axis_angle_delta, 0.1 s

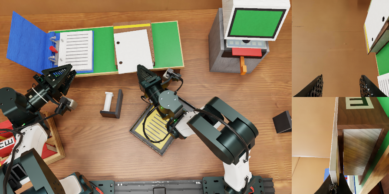R 392 48 162, 87 49 1, 1 0 -100, 4. L 347 257 259, 68 -73 0, 1 0 -100, 40. Camera 16 22 931, 34 1 -94, -3 -100 -2

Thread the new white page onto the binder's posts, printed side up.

right position: -0.3 -0.4 1.3; rotation: 0.53 -0.80 -0.30 1.3; gripper: 0.0
left rotation: 0.49 -0.86 -0.12 0.1; gripper: 4.0
